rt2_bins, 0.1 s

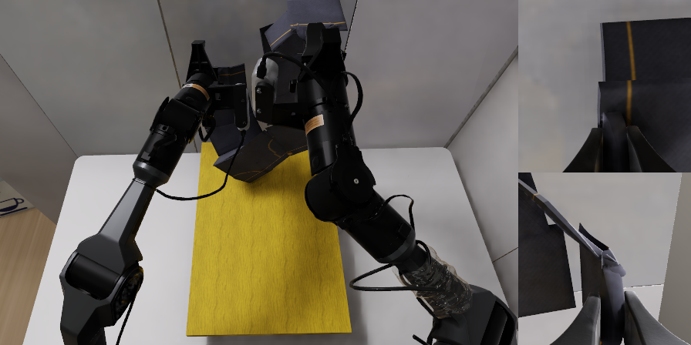R 405 -68 620, 98 5 20, -20 3 98, 12. L 558 97 415, 91 -16 -39, -40 -2 -92, 13. Camera -12 15 941, 53 -1 -85, -2 -100 0

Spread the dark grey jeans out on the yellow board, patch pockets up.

0 133 126 125 128 129 127 255 129 127 136 129 120 126 255
